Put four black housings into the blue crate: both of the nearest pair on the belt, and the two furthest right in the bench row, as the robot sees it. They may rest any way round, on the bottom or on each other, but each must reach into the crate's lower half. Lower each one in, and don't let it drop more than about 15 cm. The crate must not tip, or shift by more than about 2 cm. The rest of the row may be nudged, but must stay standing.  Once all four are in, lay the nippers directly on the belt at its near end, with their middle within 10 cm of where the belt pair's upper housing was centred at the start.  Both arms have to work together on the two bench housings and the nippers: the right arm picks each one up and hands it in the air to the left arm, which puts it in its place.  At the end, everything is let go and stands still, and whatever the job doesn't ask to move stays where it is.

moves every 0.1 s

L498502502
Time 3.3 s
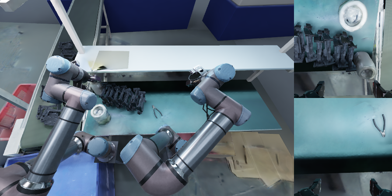C558 R583654375503588548400501504088 L411653379502588548400501502087

L490507507498500502500
L479516515497500503500
L463527523494499505500
L445540529492499506500
L425553532490499507500
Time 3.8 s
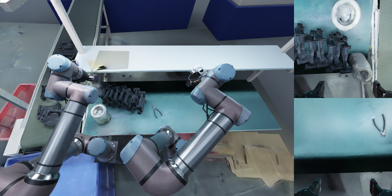C558 R583654375503588548400501504088 L403659384498590544400497501087

L404566531488499507500
L384579524486499506500
L405564516489499504500
L393573505489499503500
L383581491489499501500
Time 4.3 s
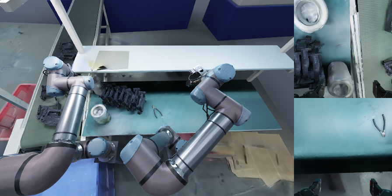C558 R583654375503588548400501504088 L376677391492594534400492501087

L405566489491499500500
L393577476491499499500
L387584461491500497500
L410568465493500498500
L404576452493500497500
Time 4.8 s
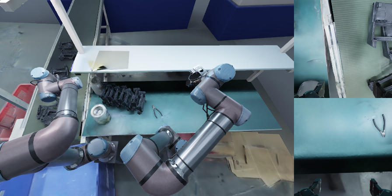C558 R583654375503588548400501504088 L341702385493597523400493501087

L406579441494500496500
L427563450496500497500
L429565443496499496500
L437561441497499496500
L444557443498499496500
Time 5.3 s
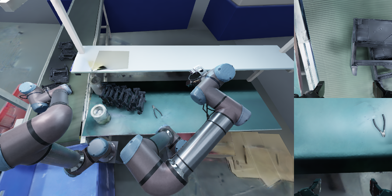C558 R583654375503588548400501504088 L318722369496598518400496500087

L457546452498500497500
L471532467
L484519480
L492510490
L496505495
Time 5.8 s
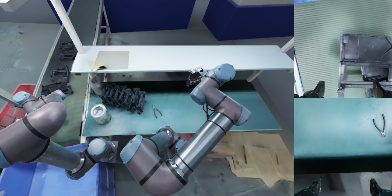C558 R583654375503588548400501504088 L309731359498599517400498500087

L498502498
hold
hold
hold
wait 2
L500500501500500500460
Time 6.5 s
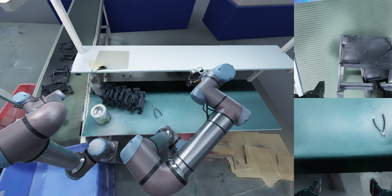C558 R583654375503588548400501504088 L309732359499599517400499501087

L501501501499500500460
L503504502497500500460
L505507503495501500490
L507511503492501500467
L509514504490502501481
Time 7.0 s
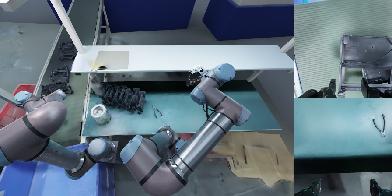C558 R583654375503588548400501504088 L309733359499599514400498501050

L510516505489502501495
L510517505489502501500
L509519504490502501500
L507520503492501501500
L505521502494501500500
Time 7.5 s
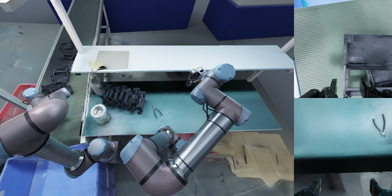C558 R583654375503588548400501504088 L312738361498600504400498503045

L503522501496500500500
L502523500
L501523500
L501523500
L500523500
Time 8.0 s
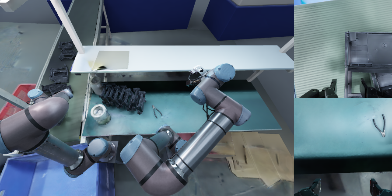C558 R583654375503588548400501504088 L313745361498600501400498504045

L500521499
L500519499
L501515499
L501512499
L501508499500500500460
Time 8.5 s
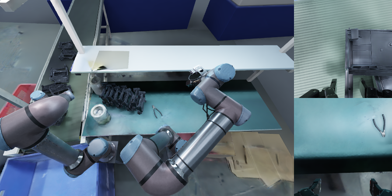C558 R583654375503588548400501504088 L313749361498600501400498504045

L501505499500500500460
L501503499500500500460
hold
L501501499500500500464
L501500499500500500478
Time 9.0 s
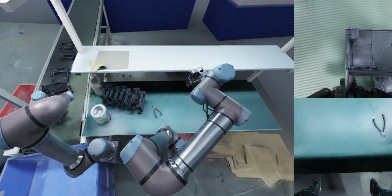C558 R583654375503588548400501504088 L313750361498600501400497504015

L500500499500500500485
L500500499499500500485
L500491499499500500485
L500482499
L500465498
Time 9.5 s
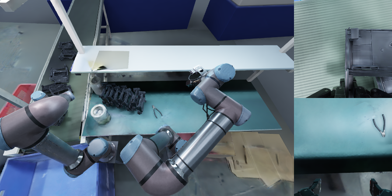C558 R583654375503588548400501504088 L313749361498600500400498504015

L499450498
L498439488
L497433477
L497438466501499500490
L496445458
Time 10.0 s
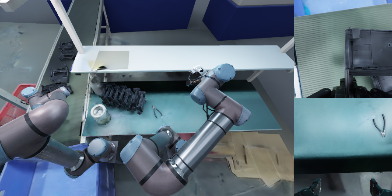C558 R583654375503588548400501504088 L312733356498600500400498503015

L497456458501498500490
L497464461
L498473469
L498479476
L499486484
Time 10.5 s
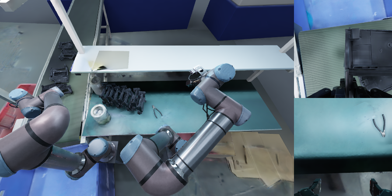C558 R583654375503588548400501504088 L312723345498600500400498502015

L499491490
L499494495
L499496497
L499497499
L499498500
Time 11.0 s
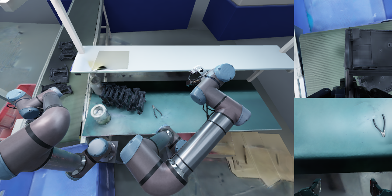C558 R583654375503588548400501504088 L312722343498600500400498502015

L500498500
hold
hold
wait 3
L497504494
L488512477500498500490
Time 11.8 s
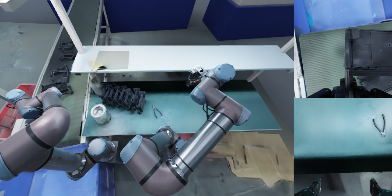C558 R583654375503588548400501504088 L311721343498600501400498502015

L477524451
L468538418500496499490
L464551387501495499490
L471543403501496499490
L476549384501495499490
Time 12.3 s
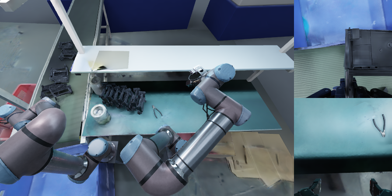C558 R583654375503588548400501504088 L302732320498600501400498498015

L485554369501495499490
L491544393500496499490
L500548380500495499490
L510549377501495500490
L511539402501496500490
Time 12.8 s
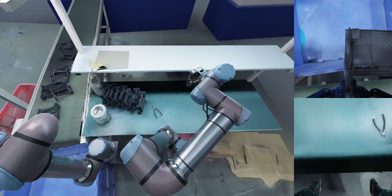C558 R583654375503588548400501504088 L299745285499600502400499493015

L518538402501496500490
L522534413501497500490
L521528429
L516520450
L511513470
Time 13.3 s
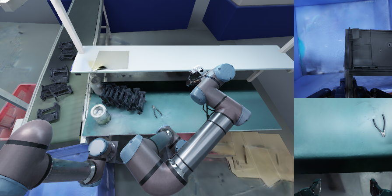C558 R583654375503588548400501504088 L304754262498600503401498490015

L506508484
L504505492
L502503496
L502502498
L501501499
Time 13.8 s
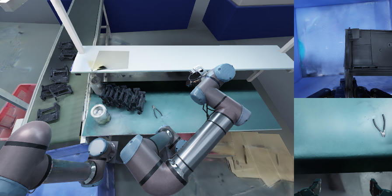C558 R583654375503588548400501504088 L305756258498600503401499490015

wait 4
L498502499
L491508494500499500490
L481518486
L469531475500498500490
L459546463
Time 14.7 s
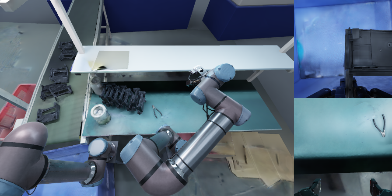C558 R583654375503588548400501504088 L303759256499600503401499489015

L451563451500498500490
L448581438500497500490
L450599427
L463581441
L469594434501498500490
